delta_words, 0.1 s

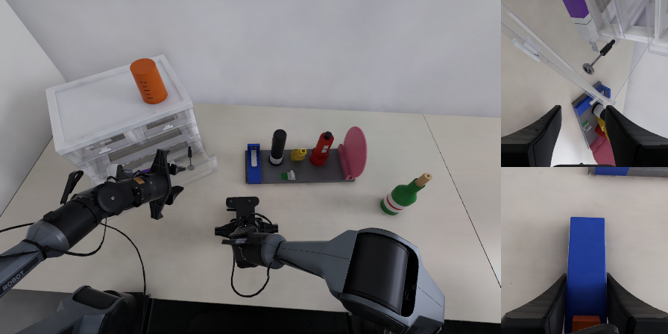R -7 687 233, -1 86 50, 100 -1 4, 34. L -180 543 303, 34 72 61, 16 -68 71, 46. Camera 709, 1 85 53, 100 -1 0

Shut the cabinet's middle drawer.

R left 3 up 2 away 2 tipleft 1 close 34 L right 5 down 14 near 6 tipaway 8 cw 5 tipleft 7 close 1
